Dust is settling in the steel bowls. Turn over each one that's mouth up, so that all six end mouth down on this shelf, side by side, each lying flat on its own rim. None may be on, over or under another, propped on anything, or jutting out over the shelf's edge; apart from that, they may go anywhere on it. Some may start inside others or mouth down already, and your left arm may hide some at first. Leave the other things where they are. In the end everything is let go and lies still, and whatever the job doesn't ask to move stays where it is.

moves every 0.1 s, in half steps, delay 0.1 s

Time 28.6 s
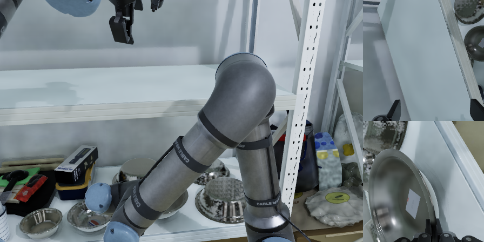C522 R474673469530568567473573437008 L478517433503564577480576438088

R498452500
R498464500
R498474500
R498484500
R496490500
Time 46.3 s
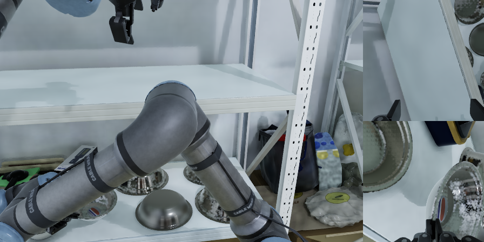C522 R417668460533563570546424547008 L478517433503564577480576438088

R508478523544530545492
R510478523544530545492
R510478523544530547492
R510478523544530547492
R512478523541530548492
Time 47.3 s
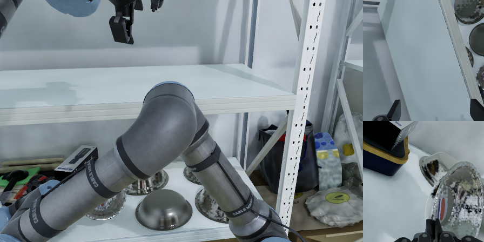C522 R420663467531543584585448495008 L478517433503564577480576438088

R510480525541524550492
R508480525541524552492
R510482525541522552492
R509482527541522552492
R509482527541520552492
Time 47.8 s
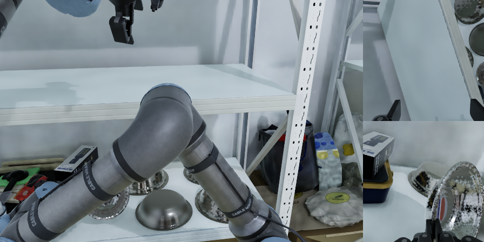C522 R422660470532532589594478474008 L478517433503564577480576438088

R509482527539518552492
R509482527539518554492
R509482527539516554492
R509484527537516556492
R509484527537514556492
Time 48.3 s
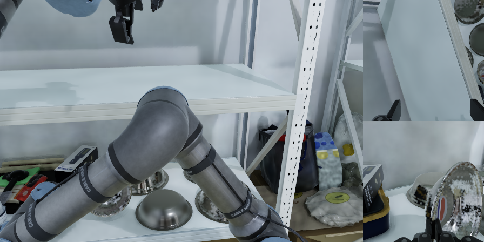C522 R424658474533523592593511464008 L478517433503564577480576438088

R510486525537514556492
R510486525537514556492
R512488525537512556492
R511488527534512558492
R511488527534512558492
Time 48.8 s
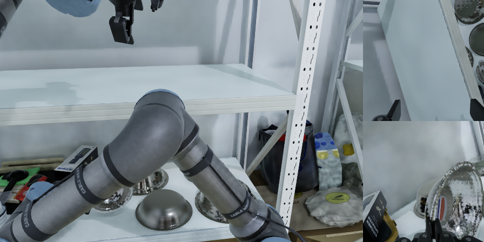C522 R425656477534516593583541463008 L478517433503564577480576438088

R511490527534512560492
R511490527532512560492
R511492527532512560492
R511494527532512560492
R511496527532512560492
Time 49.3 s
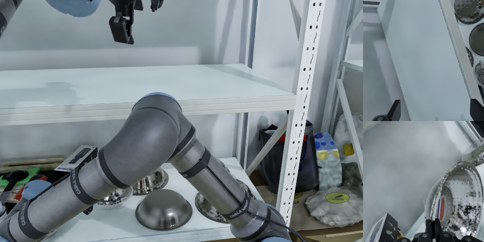C522 R427655481536510593564570468008 L478517433503564577480576438088

R512498525530512559492
R512498525530512559492
R512500525530514559492
R512502525530514559492
R512504525530516559492
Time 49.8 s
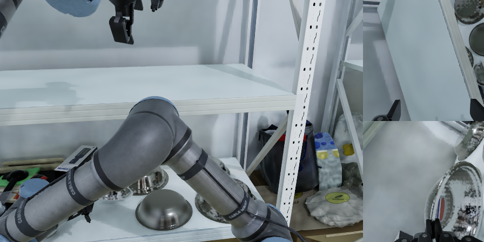C522 R429655485539507592537590478008 L478517433503564577480576438088

R512506523530518559492
R512508523530518559492
R512512523530520561492
R508516517523516547492
R507520513517512532492
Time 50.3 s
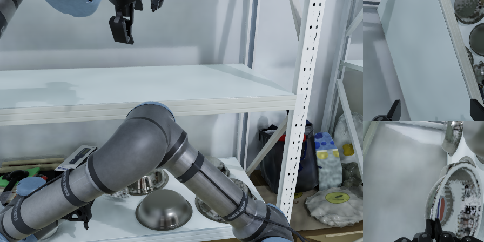C522 R430657488545506589505599491008 L478517433503564577480576438088

R503524506510506517492
R502526504505504509492
R502520502
R502514502
R497514492491500505523
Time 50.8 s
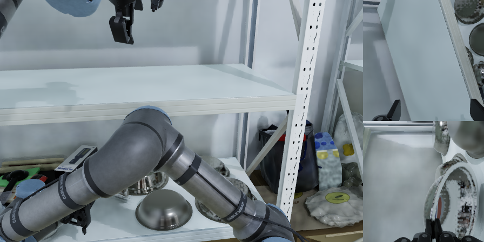C522 R430660489547505588498600495008 L478517433503564577480576438088

R492514483483500510523
R486516475477500514523
R485520470470500517540
R483526470464500520534
R488534479462500522540
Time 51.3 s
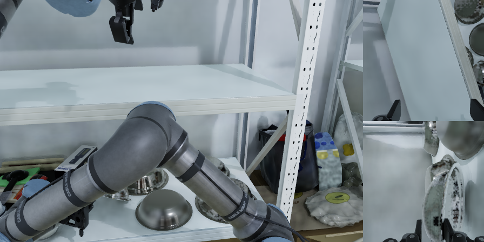C522 R429664486547520586491598483038 L478517433503564577480576438088

R491540489462500522540
R494542495462500520537
R498538502468500519530
R500538504472500515521
R500540502477500514516
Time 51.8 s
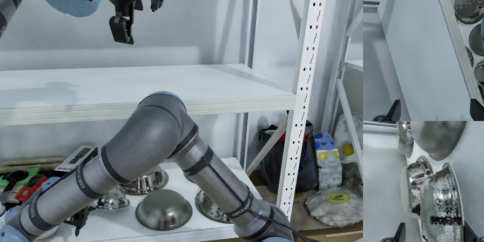C522 R428671484544539581482592465082 L478517433503564577480576438088

R500542502477500514506
R500542502479500512505
R495528491485500509500
R490516483489500507500
R490504483496500504500
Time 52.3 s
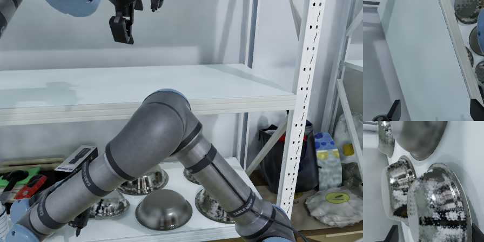C522 R428676484542549577477587457087 L478517433503564577480576438088

R488490479
R486478477
R484468474
R484466474
R486460479500500502472
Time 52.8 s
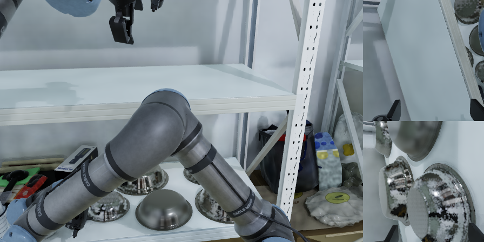C522 R426675481542549576477587456087 L478517433503564577480576438088

R488456481500500502472
R489452485500500502472
R491452487
R493462491500500502487
R495472493
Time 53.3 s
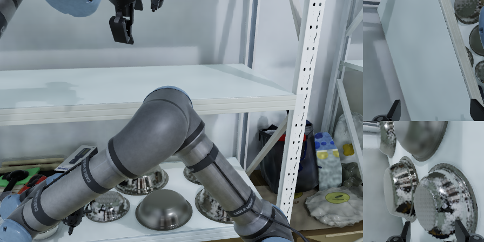C522 R425669478541550576477587456059 L478517433503564577480576438088

R496482496
R496488498
R498490500
R498492500
R498494500
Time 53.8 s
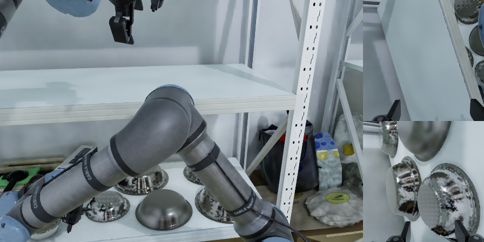C522 R425667478541550576476587456059 L478517433503564577480576438088

R498496500
hold
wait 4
R481502488496496500500
R433502451486486503500
R363498400471472507500
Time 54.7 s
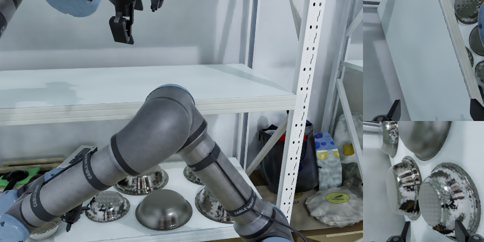C522 R423666477540551576476586455059 L478517433503564577480576438088

R298494345459456512500
R325496364465462511500
R304488334461452512500
R308484328463450512500
R351486362471460511500
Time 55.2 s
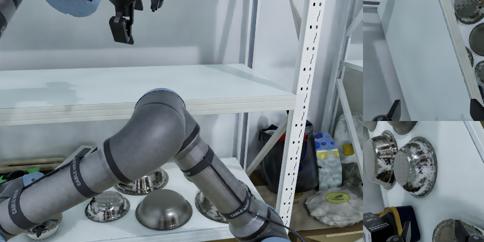C522 R394665454520568571484573434059 L478517433503564577480576438088

R377486383477466510500
R423492424485478507500
R454496453492486503500
R476500476496492502500
R487502487
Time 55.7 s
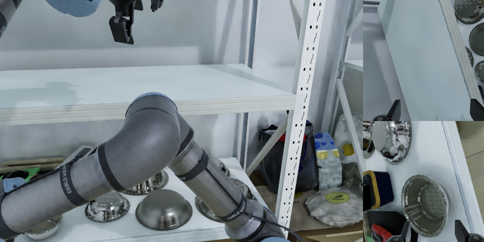C522 R382663442509574567490567427059 L478517433503564577480576438088

R495504493
R496504498
hold
hold
hold
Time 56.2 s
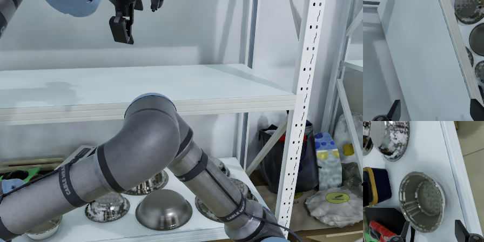C522 R381663441508574566490567426059 L478517433503564577480576438088

hold
hold
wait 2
R502510502500500500475
R502520504500500500474
R501530506500500500474
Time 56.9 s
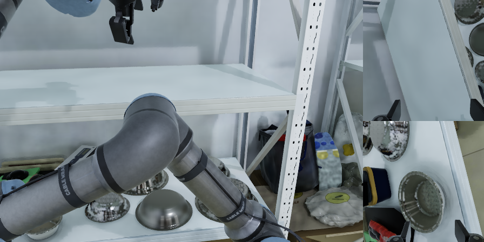C522 R381664441508574566490567426059 L478517433503564577480576438088

R503538508
R503542510500500498489
R503542510
R503544512
R505544515
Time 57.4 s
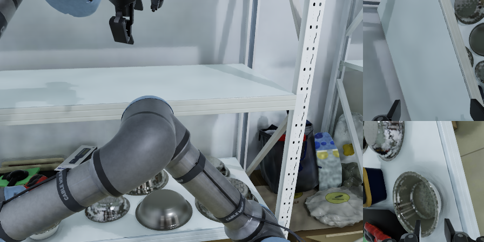C522 R381670443509574566490567426033 L478517433503564577480576438088

R504542517
R504542519
R504540522
R506538525
R506536525
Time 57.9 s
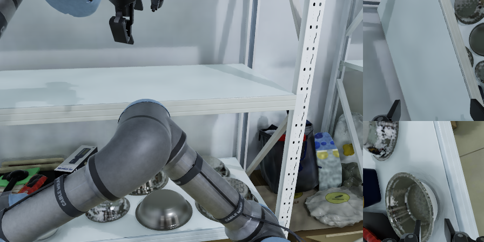C522 R381675445509574566491567426033 L478517433503564577480576438088

R506532525
R506530525
R506528525
R504520519
R503514512
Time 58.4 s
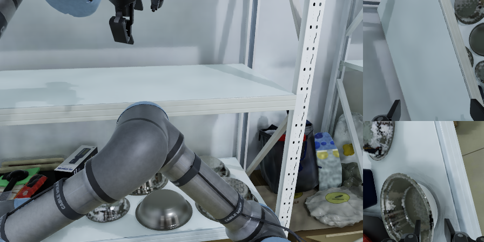C522 R382680449509574566491567426033 L478517433503564577480576438088

R503510508500500500466
R504506504500500500466
R504504502500500500466
hold
R502500500500500500481
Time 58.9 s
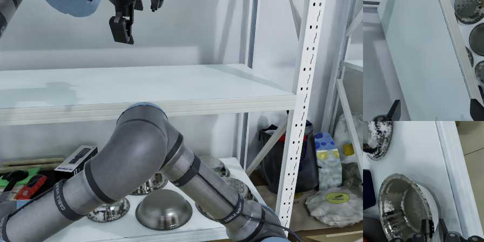C522 R382681449509574566490567426006 L478517433503564577480576438088

R500500500500500500493
R500490500500500500493
R500478500500500500493
R500468500
R500458498
R498452498
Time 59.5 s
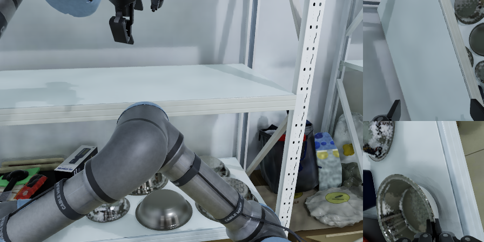C522 R383679450509574567491567426006 L478517433503564577480576438088

R496448498
R496448498
R496448498
R496458498
R496470498
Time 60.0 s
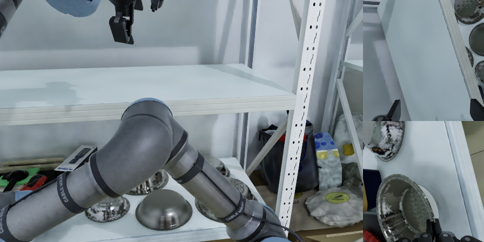C522 R383673450509574567491567426006 L478517433503564577480576438088

R496478498
R496486498
R498490500
R498494500
hold
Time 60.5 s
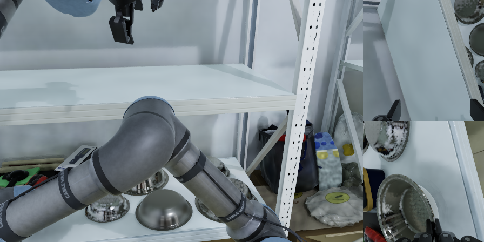C522 R382670450509574567490567427006 L478517433503564577480576438088

hold
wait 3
R510502499495496485493
R518500498493492469493
R526496499490488455493
R534496501489484445493
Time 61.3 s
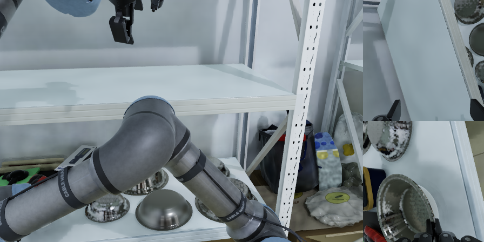C522 R384669449514574565499566425006 L478517433503564577480576438088

R536492504488480440493
R536490504488478439493
R534490505490476439493
R531488507490476439493
R527488509492474439493
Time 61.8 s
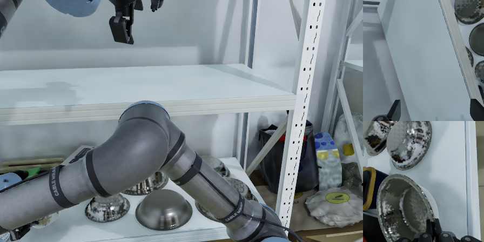C522 R388668449528572564525559423006 L478517433503564577480576438088

R525488511492474441493
R523488512492472441493
R521488512492472441493
R519488514492470441493
R517490514494470441493
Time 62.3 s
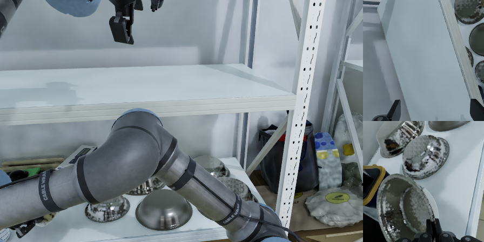C522 R391666451540564566552544426006 L478517433503564577480576438088

R515490516494468441493
R513490515494468441493
R511490515494468439493
R509490515494470439493
R509490515494470439493
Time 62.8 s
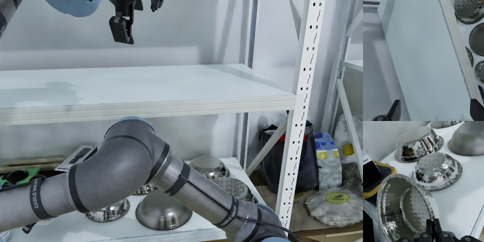C522 R393664453546553571573522436006 L478517433503564577480576438088

R507490515492470441493
R507492515492470441493
R507492515492470441493
R507492515492470439493
R507490515494470439493
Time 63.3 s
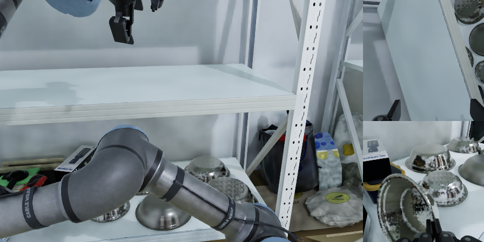C522 R395662455549540577586492449006 L478517433503564577480576438088

R506490517494472439493
R506490517494472439493
R506490517492472437493
R506490517492474437493
R505492515492474437493
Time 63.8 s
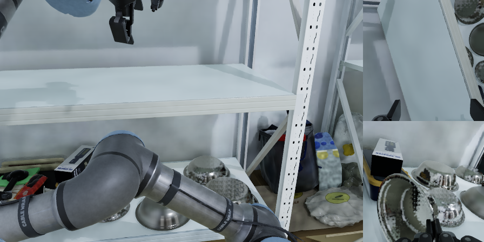C522 R395660458548528583586466462006 L478517433503564577480576438088

R505492515492474437493
R505494515490474437493
R504494517490476435493
R504496517490476435493
R504498517490476435493
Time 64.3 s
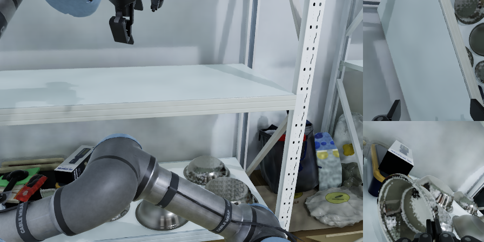C522 R396658460544517588574438475006 L478517433503564577480576438088

R504500517490476435493
R504502517490478435493
R502502516490478435493
R502504516490480435493
R502506518488480435493
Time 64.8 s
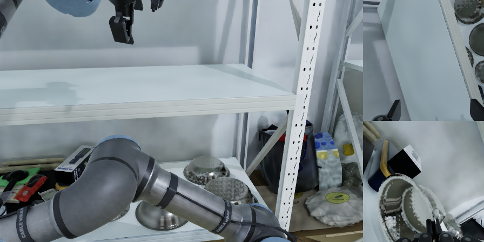C522 R396657462537508592552416486006 L478517433503564577480576438088

R502508518488480435493
R502510518488480435493
R502510520488482435493
R502510520488482435493
R504512522488484435493
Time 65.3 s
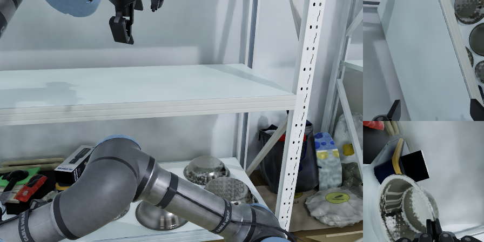C522 R396659465529502596518402496006 L478517433503564577480576438088

R504516519491488449493
R505520515493492465493
R503524508496496480493
R503526506499498490493
R502522504
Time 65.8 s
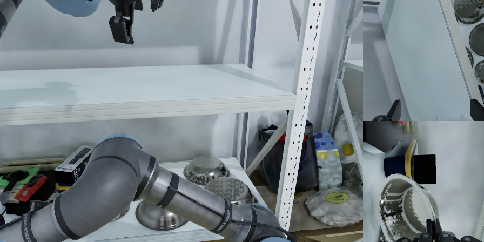C522 R396661467525500597501400500006 L478517433503564577480576438088

R502518502
R501516492492500501514
R498512482482500502514
R496514476471500505532
R495514469465500509532
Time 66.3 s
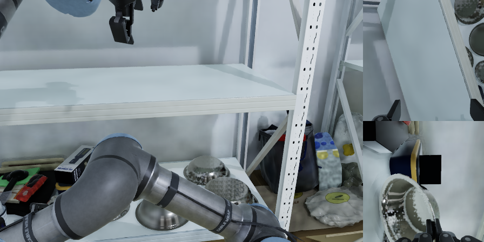C522 R396664466525504597501400504016 L478517433503564577480576438088

R493518471457500510540
R494524475453500511539
R497532488451498511540
R498538498450498513540
R501542506453498511534
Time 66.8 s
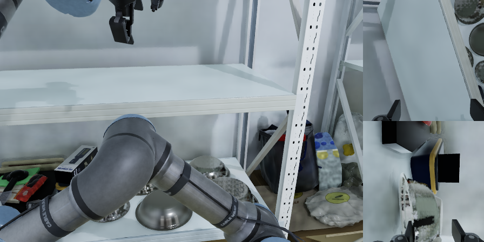C522 R395668462524528593507404527059 L478517433503564577480576438088

R501546508459498510528
R502548504463498508514
R502548502469500509509
R499534490477500506500
R496522480485500505500
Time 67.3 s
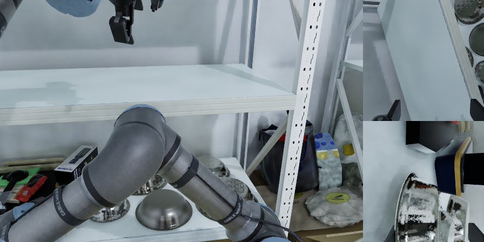C522 R395675463522547586511412545087 L478517433503564577480576438088

R496510480492500501500
R496496476
R495484473
R495474471
R493470473
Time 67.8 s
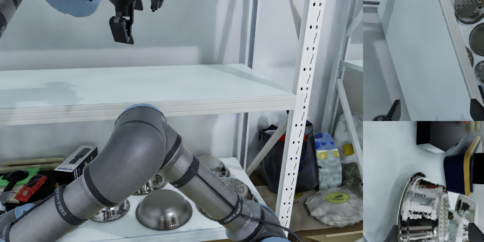C522 R395675459521550584512413548087 L478517433503564577480576438088

R494464475
R496460480
R496456483
R497456486
R497466490
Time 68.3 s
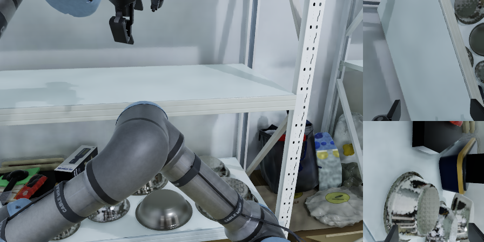C522 R394669456521550584512413548087 L478517433503564577480576438088

R499476494
R500486496
R500492498
hold
hold
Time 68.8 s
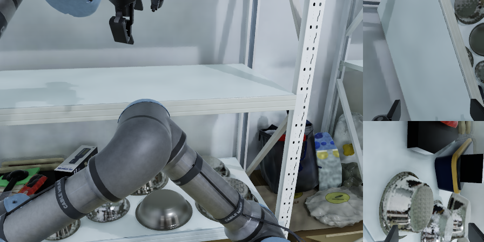C522 R394666455521550584512413548087 L478517433503564577480576438088

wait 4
R501480474490500503500
R504438424471496507500
R504416396461492508500
R505426408465494507500
R505448432476494504500
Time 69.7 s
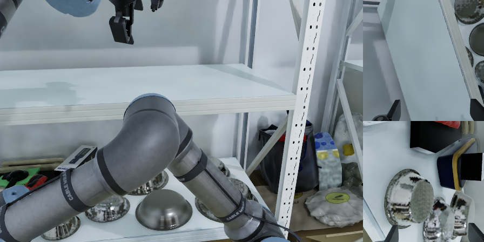C522 R394658446518561577513421559087 L478517433503564577480576438088

R504470460486496503500
R502486480494498501500
R501494490
R500498496
hold
